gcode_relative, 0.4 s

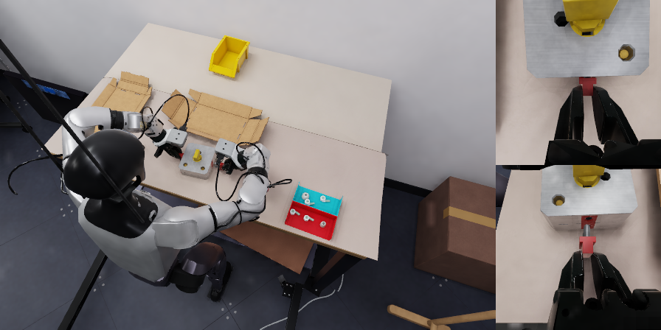R 307 -88 34, -7 64 -77, 100 10 -2, 10. L 289 76 31, 5 -44 -90, -99 -12 0, 10. Camera -145 -360 937, 46 19 -86, 38 -92 0

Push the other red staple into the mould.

T1 G91 G1 X4.4 Y8.6 Z-4.3 A-0.3 B-0.1 C3.1 S0.0
T2 G91 G1 X0.7 Y0.6 Z-1.0 A2.1 B0.7 C0.8 S0.0
